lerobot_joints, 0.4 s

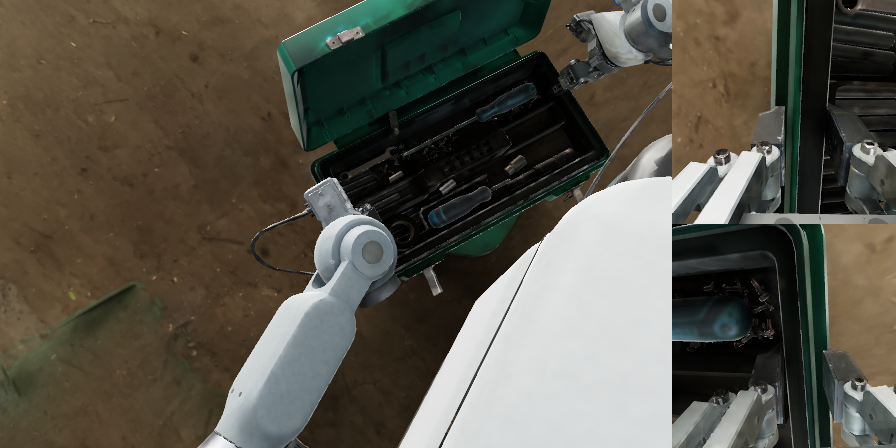R joints -156 27 71 84 96 -27 -19, 100 -630 190, 28 11 -95, -51 -83 -25, 23. L joints 22 -87 61 -91 -104 23 -63, 292 -247 192, 23 -38 -90, -49 -84 23, 22. Camera 141 52 1199, 16 -27 -95, -86 -51 0
{"right_j1.pos": -155.8, "right_j2.pos": 27.0, "right_j3.pos": 70.5, "right_j4.pos": 84.0, "right_j5.pos": 95.6, "right_j6.pos": -27.1, "right_j7.pos": -18.6, "right_grip.pos": 22, "left_j1.pos": 22.5, "left_j2.pos": -87.0, "left_j3.pos": 61.1, "left_j4.pos": -90.7, "left_j5.pos": -103.9, "left_j6.pos": 22.8, "left_j7.pos": -63.3, "left_grip.pos": 22}

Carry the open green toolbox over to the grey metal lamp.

{"right_j1.pos": -155.1, "right_j2.pos": 27.6, "right_j3.pos": 71.2, "right_j4.pos": 83.8, "right_j5.pos": 95.2, "right_j6.pos": -27.3, "right_j7.pos": -18.4, "right_grip.pos": 0, "left_j1.pos": 21.9, "left_j2.pos": -87.4, "left_j3.pos": 60.7, "left_j4.pos": -91.6, "left_j5.pos": -103.3, "left_j6.pos": 22.4, "left_j7.pos": -63.2, "left_grip.pos": 0}
